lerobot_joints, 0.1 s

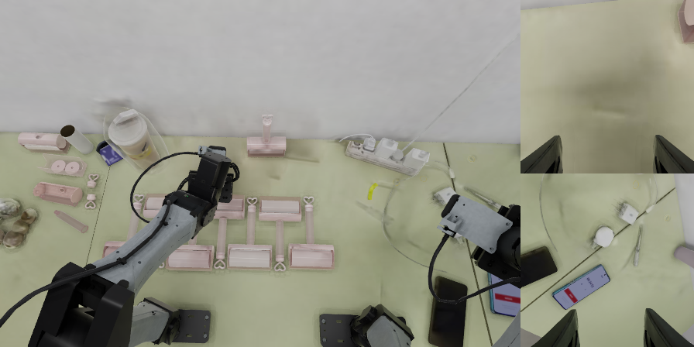R joints -40 65 88 -86 0 -100, 168 -371 314, 36 -30 -88, 78 -42 46, 43. L joints -21 86 44 -13 -16 -13, 352 143 78, 61 6 -79, -2 -100 -9, 60. Camera 57 11 811, 39 1 -92, 3 -100 0
{"right_j1.pos": -39.7, "right_j2.pos": 64.6, "right_j3.pos": 88.1, "right_j4.pos": -85.7, "right_j5.pos": 0.2, "right_j6.pos": -100.5, "right_grip.pos": 44, "left_j1.pos": -21.0, "left_j2.pos": 85.7, "left_j3.pos": 44.2, "left_j4.pos": -13.4, "left_j5.pos": -16.0, "left_j6.pos": -13.1, "left_grip.pos": 61}

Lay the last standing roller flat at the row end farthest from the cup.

{"right_j1.pos": -39.7, "right_j2.pos": 64.6, "right_j3.pos": 88.1, "right_j4.pos": -85.7, "right_j5.pos": 0.2, "right_j6.pos": -100.5, "right_grip.pos": 45, "left_j1.pos": -26.7, "left_j2.pos": 89.4, "left_j3.pos": 42.1, "left_j4.pos": 4.5, "left_j5.pos": -24.0, "left_j6.pos": -16.0, "left_grip.pos": 61}
